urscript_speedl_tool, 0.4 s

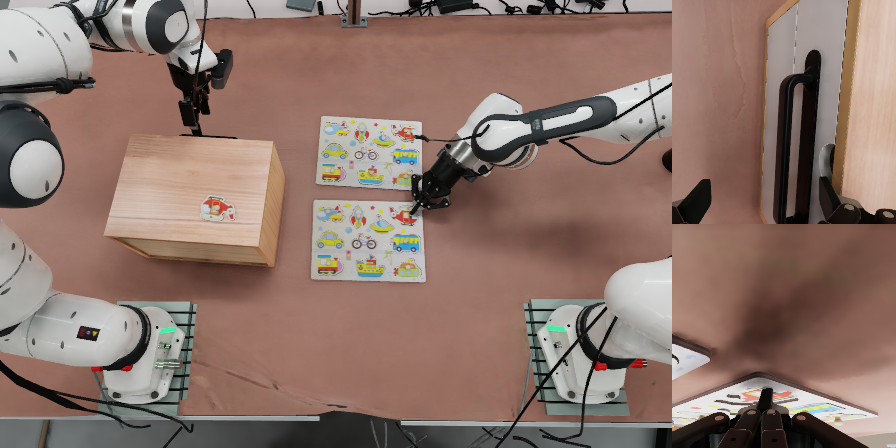R 190 1024 376, -54 64 -54, 70 -1 -71, 0. L -350 865 547, -4 92 -39, -1 -39 -92, 89. Camera 1041, -2 95 31, 100 2 0

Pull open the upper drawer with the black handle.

speedl(in_tool([0.000, 0.000, 0.000, 0.00, 0.00, 0.00]), a=5) # right
rq_move(255) # right
speedl(in_tool([-0.001, -0.006, 0.021, 0.00, 0.00, 0.00]), a=5) # left
rq_move(1) # left
